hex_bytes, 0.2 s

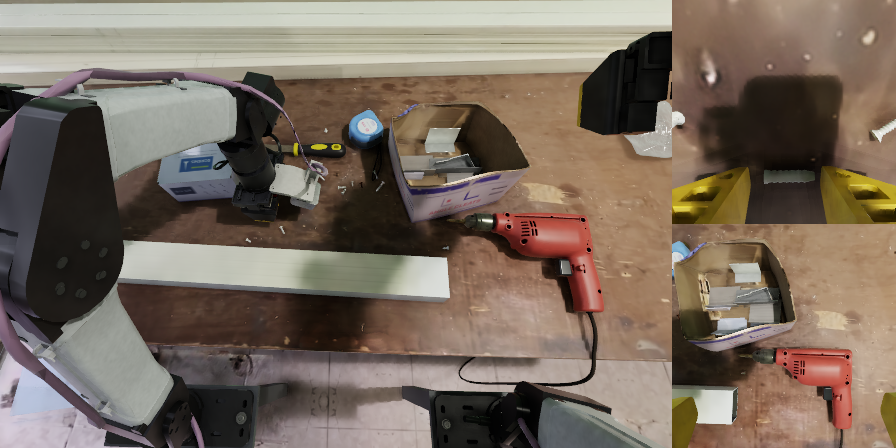R 274 231 212, 1 86 51, 100 -1 -1, 94. L -133 538 285, 4 100 -1, -13 -1 -99, 36. Camera 552, -2 91 41, 100 3 0

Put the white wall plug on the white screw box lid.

8008008008008008000008007FF80B7EF7F17FCACE
